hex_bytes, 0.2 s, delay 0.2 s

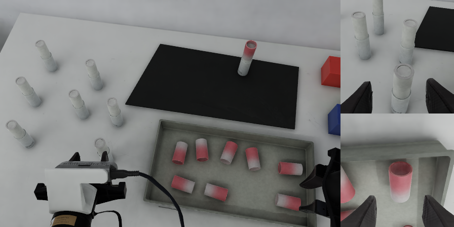R 252 613 157, -32 95 7, -23 0 -97, 38. L -142 568 207, 3 42 91, 100 -6 0, 44. Camera 681, 0 88 47, 100 0 0

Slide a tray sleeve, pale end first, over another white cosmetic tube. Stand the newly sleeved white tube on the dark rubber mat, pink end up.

80080080080080080091380C8017F27F3806803814
